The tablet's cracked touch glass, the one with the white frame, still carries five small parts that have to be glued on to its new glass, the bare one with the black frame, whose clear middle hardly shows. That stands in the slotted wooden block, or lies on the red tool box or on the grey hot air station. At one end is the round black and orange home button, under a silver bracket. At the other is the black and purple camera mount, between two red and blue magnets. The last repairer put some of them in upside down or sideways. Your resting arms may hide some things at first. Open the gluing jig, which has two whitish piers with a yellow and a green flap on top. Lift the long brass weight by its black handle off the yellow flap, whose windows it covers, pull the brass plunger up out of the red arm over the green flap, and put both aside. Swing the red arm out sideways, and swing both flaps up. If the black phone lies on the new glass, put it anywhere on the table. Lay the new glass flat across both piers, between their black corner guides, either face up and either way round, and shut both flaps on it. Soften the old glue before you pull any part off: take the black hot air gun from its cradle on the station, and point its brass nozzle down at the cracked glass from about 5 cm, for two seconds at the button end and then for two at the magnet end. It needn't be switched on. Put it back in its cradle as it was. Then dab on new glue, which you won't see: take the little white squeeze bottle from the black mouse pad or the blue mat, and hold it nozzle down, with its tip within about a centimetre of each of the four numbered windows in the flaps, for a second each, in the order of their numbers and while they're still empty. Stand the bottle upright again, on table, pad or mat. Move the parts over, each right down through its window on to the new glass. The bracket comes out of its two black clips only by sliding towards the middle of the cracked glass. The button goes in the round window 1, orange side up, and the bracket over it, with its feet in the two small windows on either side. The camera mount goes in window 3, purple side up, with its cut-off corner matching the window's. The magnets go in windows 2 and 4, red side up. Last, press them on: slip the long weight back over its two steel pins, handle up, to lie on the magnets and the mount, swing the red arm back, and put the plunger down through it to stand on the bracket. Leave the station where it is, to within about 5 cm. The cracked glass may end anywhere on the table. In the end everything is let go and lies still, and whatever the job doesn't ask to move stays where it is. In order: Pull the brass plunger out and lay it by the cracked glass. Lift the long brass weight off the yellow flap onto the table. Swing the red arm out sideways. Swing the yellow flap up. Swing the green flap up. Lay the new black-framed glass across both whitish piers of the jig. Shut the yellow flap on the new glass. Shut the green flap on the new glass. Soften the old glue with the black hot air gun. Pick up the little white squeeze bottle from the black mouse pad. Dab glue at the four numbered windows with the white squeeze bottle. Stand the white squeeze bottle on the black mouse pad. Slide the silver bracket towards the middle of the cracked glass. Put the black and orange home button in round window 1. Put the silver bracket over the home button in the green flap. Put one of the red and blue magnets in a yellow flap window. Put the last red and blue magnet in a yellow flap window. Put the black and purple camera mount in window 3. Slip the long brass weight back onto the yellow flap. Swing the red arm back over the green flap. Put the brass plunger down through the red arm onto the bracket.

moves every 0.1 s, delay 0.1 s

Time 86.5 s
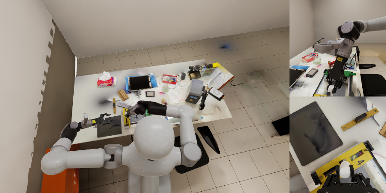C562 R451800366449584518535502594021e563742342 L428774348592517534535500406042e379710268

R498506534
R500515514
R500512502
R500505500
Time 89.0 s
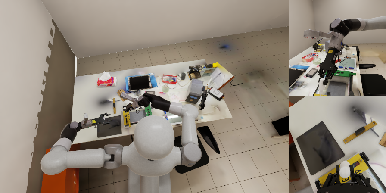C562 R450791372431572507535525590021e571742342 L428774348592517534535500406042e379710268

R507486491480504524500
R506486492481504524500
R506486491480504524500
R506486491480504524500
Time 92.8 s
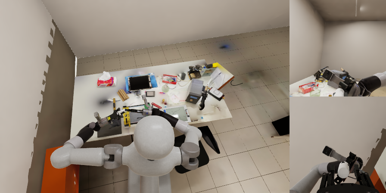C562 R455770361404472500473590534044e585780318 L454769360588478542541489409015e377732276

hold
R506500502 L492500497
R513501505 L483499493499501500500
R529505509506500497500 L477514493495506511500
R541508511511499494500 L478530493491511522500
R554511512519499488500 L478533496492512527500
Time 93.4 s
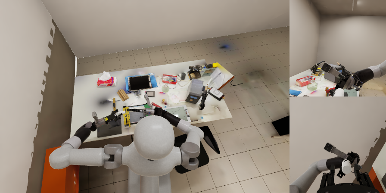C562 R463771362404474498475589538044e590778317 L449773356593489536535489407015e377729275

R561512510525499484500e543475492 L479531497493511527500
R566514510527498483526e541474489 L479530498493510527500
R566515510526497483526 L480529497493508528500
R565518510525496482517 L481529498494507529500
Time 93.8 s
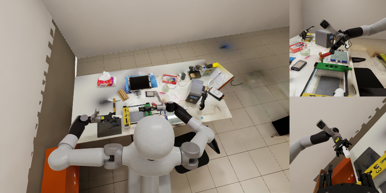C562 R490779366401501488493571570066e607767314 L439790353592536517522489403015e377727274

R565518509524496482500 L482528497495506529500
R564519510523495482500 L483527497496504529500
R565520510522494481500e520479488 L484528496497503529500
R564521511520494480500e516481489 L484528496498502529500
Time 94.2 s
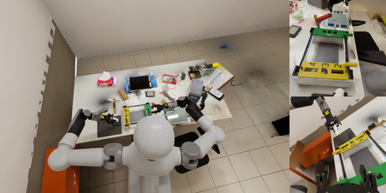C562 R513787368405529485501548588069e617756311 L432802351571570508520490403015e377726274

R563520510519494481500 L484529495498501529500
R563521509517493480500 L489533496498501524500
R563522510516493479500 L493536497499500519500
R563523510515493478500 L499535497500500510500
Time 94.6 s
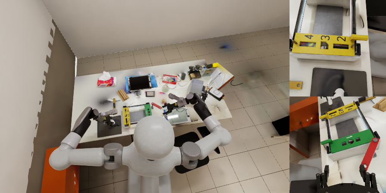C562 R539797370420558487501523597069e622749307 L424815351539592506523497403015e377729275

R562524509513493478500 L503533495
R562524508511493478500 L502524496
R561525508510494477500 L501516497
R561526508508495477500 L501508499
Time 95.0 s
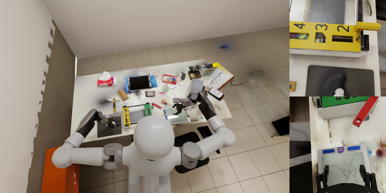C562 R564808374445583492494506600069e625744304 L424826350533594506523498403015e377734278

R559526507507495477500 L500504498
R559528507505495477500 L500501498
R558529507504496477500 L500501498
R544524505503497483500 L500501498
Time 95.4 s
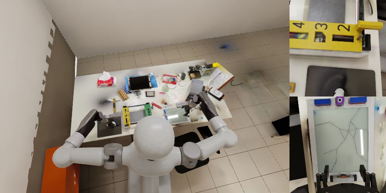C562 R590820376477597497488500599069e626742303 L424827350534594506522498403015e377734278

R528517504502498489500 L500501498
R513508502501499494500e499494504 L500501498
R502503500e499493504
R499498502
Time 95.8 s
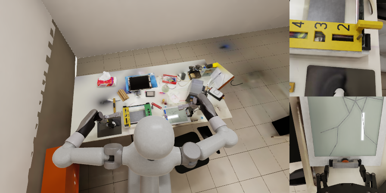C562 R600826377491600498485500599069e626741304 L424827350533594506522498403015e377734278

R499498502
R499499501
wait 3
R499505501
R499512501
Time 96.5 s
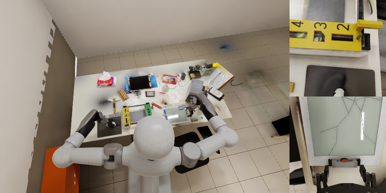C562 R600826378492600499485500599069e626740304 L424827350533594506522498403015e377734278

R499515500
R500516498
R500510499499499500494 L500500500500500500528
R500505498499499500494e499497503 L500500500500500500528
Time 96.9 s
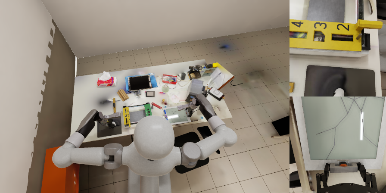C562 R600831378491600500485499599068e625741305 L424827350533594506522498403019e377734278

R500501499499500500488e499496502 L500500500500500500521
R500499500500500500488 L500500500500500500506
R500500500500500500488
R500500500500500500488
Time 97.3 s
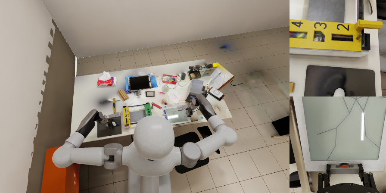C562 R600832378491600499485500599060e625741306 L424827350533594506522498403042e377734278

R500500500500500500494
R500500500500500500494
R495500499500500500494 L500492500
R490500499500500500504 L500483500
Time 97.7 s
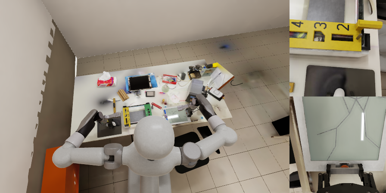C562 R600832378491600499485500599060e625741306 L424827349533594505522498403043e377734278

R486500498 L500468502
R485500498 L500458503
R477496496 L515454514503502491494
R469493495e497493506 L532455524505504483494
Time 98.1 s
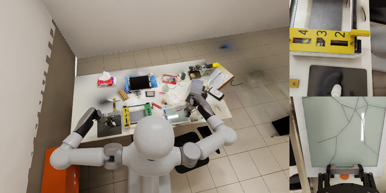C562 R594831376492600499486500599060e625741307 L427812350538592505521496402041e377731277

R464494495e496493509 L541458531507506478488
R466496497 L546458532507506476491
R478503498 L537468526505504481494
R490509499 L527477520504503486500
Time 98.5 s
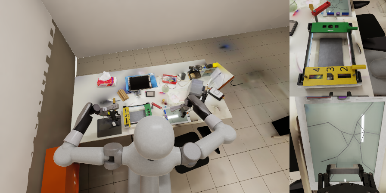C562 R581830375491600499485500599060e623739309 L443797361564576507513499401030e377736280

R498508498 L513488510503502493500
R499504498 L504495504
L500497502
L500498502
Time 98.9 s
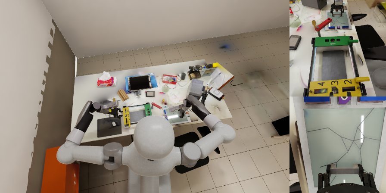C562 R581832375491600499485500599060e623740310 L447795363569572508511500401030e378739283

L500498502
L500498501
L500498501
L500498501
L500498501
L500498501
L500498501
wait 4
R500500500500500500514
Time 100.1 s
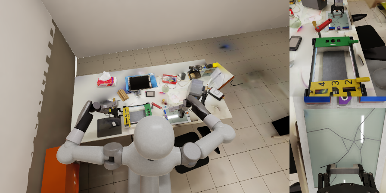C562 R581832375491600499485500599060e623740310 L447794363569572508511500401030e378739283

R500500500500500500510
R500500500500500500508
hold
hold
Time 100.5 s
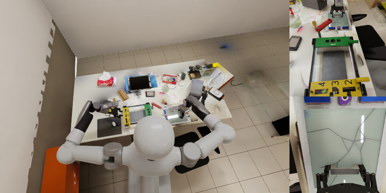C562 R581832375491600499485500599069e623740310 L447794363569572508511500401030e378739283

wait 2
R500491500
R500483500
R505474502502508504494
R510469504503516507494
